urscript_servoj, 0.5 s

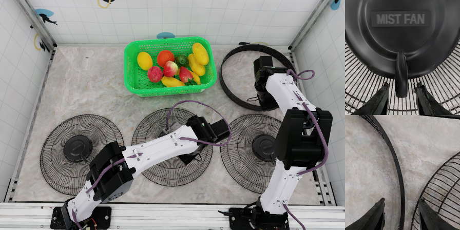R joints 0 121 94 -58 28 81, 419 -396 58, 7 -48 -87, -99 -11 -1, 35. L joints -63 128 111 -77 -9 -107, 222 -51 65, 12 14 -98, 71 -70 -1, 28. Camera -1 -5 857, 42 0 -91, 1 -100 0
servoj([0.0060, 2.1174, 1.6390, -1.0047, 0.4974, 1.4082]) # right
rq_move(159) # right
servoj([-1.0919, 2.2390, 1.9341, -1.3367, -0.1636, -1.8718]) # left
rq_move(177) # left

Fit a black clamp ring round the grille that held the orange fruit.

servoj([0.0098, 2.1239, 1.6106, -0.9768, 0.4960, 1.3756]) # right
rq_move(156) # right
servoj([-1.0924, 2.2406, 1.9871, -1.3862, -0.1594, -1.8721]) # left
rq_move(172) # left
